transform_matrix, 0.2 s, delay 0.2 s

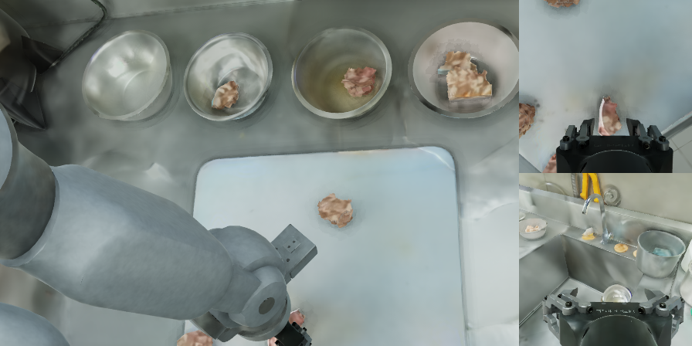R 309 -591 240, 72 38 -57, 48 -88 2, 102. L 205 254 26, -11 8 -99, -61 -79 0, 51. Camera 153 11 873, 31 33 -89, 10 -95 -31
right matrix: 0.495 0.479 0.725 0.309 0.290 -0.878 0.382 -0.591 0.819 0.021 -0.573 0.240; gripper: 0.102
left matrix: 0.785 -0.609 -0.111 0.205 -0.604 -0.793 0.082 0.254 -0.138 0.003 -0.990 0.026; gripper: 0.051

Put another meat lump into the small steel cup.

left matrix: 0.786 -0.610 -0.106 0.207 -0.604 -0.793 0.082 0.254 -0.134 -0.001 -0.991 0.026; gripper: 0.000
